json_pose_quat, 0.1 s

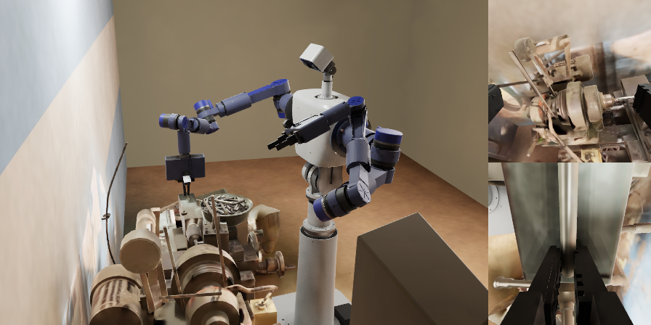R 546 -95 207, 0 1 -100, 99 -11 0, 7. L 384 399 533, 92 0 -38, -12 -95 -29, 82. Camera 947 1680 990, -32 -88 -34, -94 34 0
{"right": {"position": [0.546, -0.095, 0.207], "rotation": [0.003, -0.746, -0.666, 0.000], "gripper": 0.007}, "left": {"position": [0.384, 0.399, 0.533], "rotation": [0.088, -0.821, 0.130, -0.549], "gripper": 0.082}}

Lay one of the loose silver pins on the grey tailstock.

{"right": {"position": [0.546, -0.095, 0.208], "gripper": 0.022}, "left": {"rotation": [0.087, -0.821, 0.130, -0.549]}}
